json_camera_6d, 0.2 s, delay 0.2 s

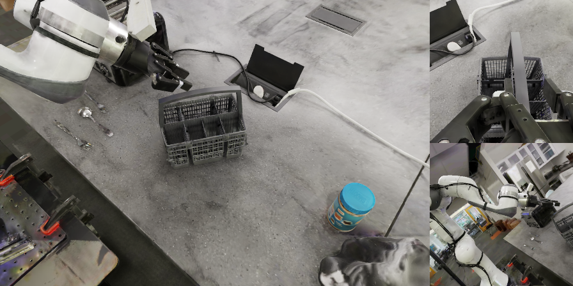R -70 -149 728, 74 27 62, 22 77 -60, 40. Camera 750, 0 -60 -80
{"arm": {"position": [-0.070, -0.149, 0.728], "rotation": [0.636, -0.582, -0.506, 0.224, 0.767, -0.601], "gripper": 0.040}}

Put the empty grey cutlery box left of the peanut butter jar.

{"arm": {"position": [-0.059, -0.155, 0.729], "rotation": [0.640, -0.578, -0.506, 0.239, 0.776, -0.584], "gripper": 0.040}}
